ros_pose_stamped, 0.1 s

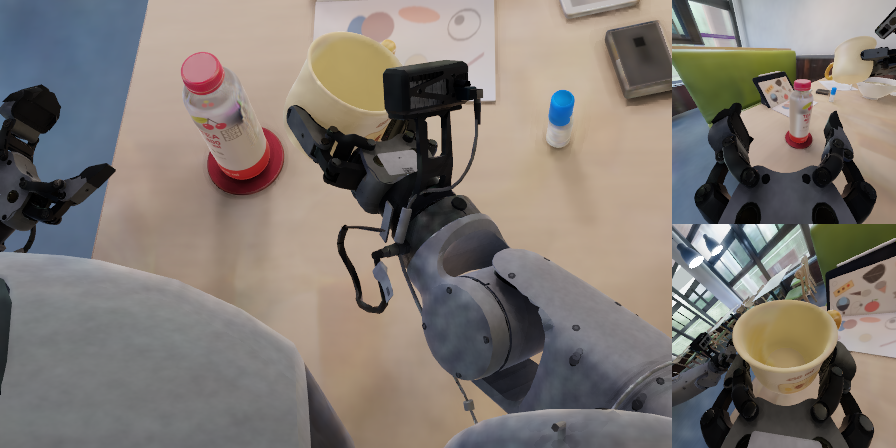R 404 -81 212, 82 57 -4, 47 -71 -53, 98. L 405 185 176, 67 -72 21, -73 -68 0, 103. Camera -5 -200 867, 40 16 -90, 6 -99 -14
right_pose: {position: {x: 0.4037, y: -0.0809, z: 0.2122}, orientation: {x: -0.720, y: -0.019, z: -0.579, w: 0.381}}
right_gripper: {position: 0.0979}
left_pose: {position: {x: 0.4048, y: 0.1846, z: 0.1762}, orientation: {x: 0.577, y: -0.252, z: 0.713, w: 0.309}}
left_gripper: {position: 0.1032}

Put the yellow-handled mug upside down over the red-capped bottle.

right_pose: {position: {x: 0.4111, y: -0.0402, z: 0.2529}, orientation: {x: -0.695, y: -0.016, z: -0.558, w: 0.453}}
right_gripper: {position: 0.0724}
left_pose: {position: {x: 0.4048, y: 0.1845, z: 0.1762}, orientation: {x: 0.576, y: -0.252, z: 0.713, w: 0.309}}
left_gripper: {position: 0.1030}
